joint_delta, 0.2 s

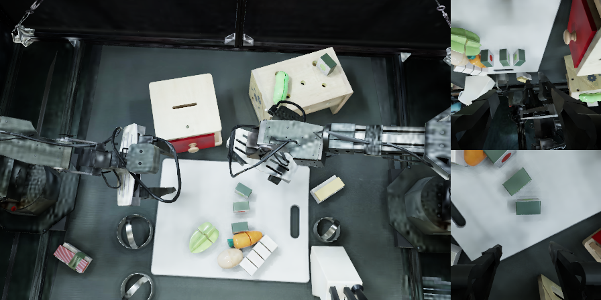R joints -10 16 7 0 66 112, 59 -54 85, 0 -1 -100, 50 87 -1, 61. L joints 1 -27 53 13 15 -9, 25 128 165, 6 -75 -66, 100 2 7, 61. Camera -150 17 903, 29 0 -96, 5 -100 1

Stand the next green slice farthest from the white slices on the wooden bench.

R538537465494491520501
